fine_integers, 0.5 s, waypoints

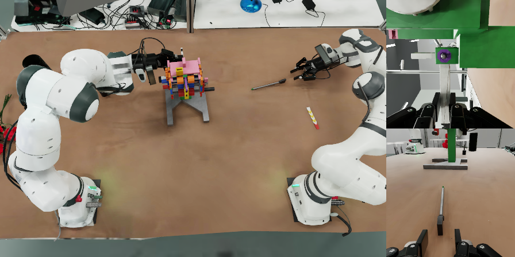R 616 -557 46, -24 90 -36, 97 25 0, 42. L 579 57 239, 11 -99 -2, -1 2 -100, 14. Camera -177 3 1172, 39 0 -92, -1 -100 0
61649,-55692,4557,-12500,-16175,-8546,4201,57868,5721,23905,-1313,21913,-21463,1362

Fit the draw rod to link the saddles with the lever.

59841,-50701,2511,-12491,-16156,-8501,4169,57855,5718,23933,-1283,21909,-21485,23
